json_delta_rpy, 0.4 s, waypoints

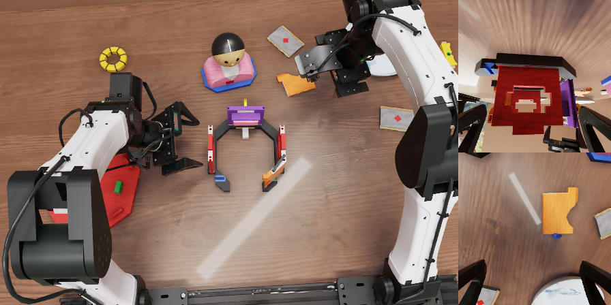R 448 -178 110, 10 16 -98, 96 23 13, 92. L 322 120 80, 6 -71 -70, 100 6 2, 92. Camera 30 52 850, 33 0 -94, -6 -100 -2

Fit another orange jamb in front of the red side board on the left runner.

{"right": {"position": {"x": 53.3, "y": 19.3, "z": -26.6}, "rotation": {"roll": -10.3, "pitch": -2.5, "yaw": -0.6}, "grip": 1.00}, "left": {"grip": 1.00}}
